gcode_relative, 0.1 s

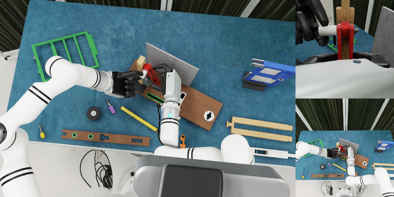R 493 34 183, 40 88 -25, 91 -41 1, 24, tips -9 79 132, -8 126 138, -15 90 84, -33 89 79, -52 94 76. L 471 58 224, 38 -92 -2, -2 2 -100, 14, tips -7 74 133, -5 113 140, 6 84 87, 23 85 82, 42 91 79. Camera 202 15 1118, 21 2 -98, 10 -99 0

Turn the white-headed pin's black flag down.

T1 G91 G1 X0.0 Y0.0 Z0.0 A-0.1 B-0.1 C0.0 S22.3
T2 G91 G1 X0.0 Y0.0 Z0.0 A0.0 B0.0 C0.0 S8.8
